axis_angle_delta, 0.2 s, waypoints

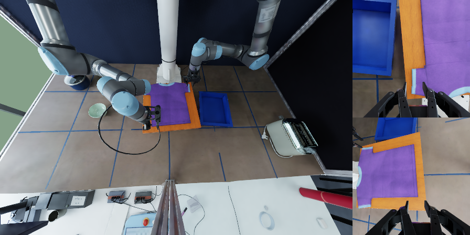R 613 -125 223, -18 10 -98, 98 0 -18, 49. L 248 186 149, 0 1 -100, -2 -100 -1, 50. Camera 861 -1 815, -41 7 -91, 5 100 5

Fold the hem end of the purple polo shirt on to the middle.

right position: -2.6 -0.3 -1.9; rotation: -0.35 0.03 -0.94 5.8; gripper: 5.0
left position: 0.0 0.0 0.0; gripper: 5.0
